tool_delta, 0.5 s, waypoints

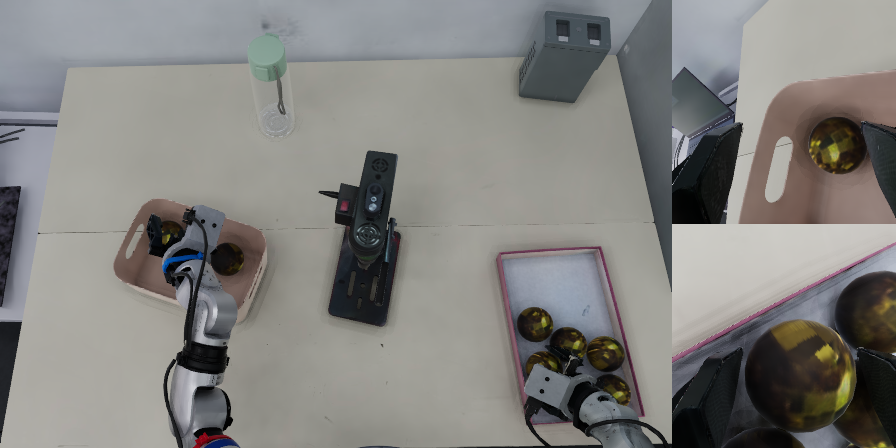R 349 1043 177, -28 77 57, 38 -45 81, 68. L -261 940 393, -39 47 79, 75 66 -2, 68. Camera 1079, 1 92 39, 100 -1 0

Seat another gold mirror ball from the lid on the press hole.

R495499501501497499501 L505498494499502493500
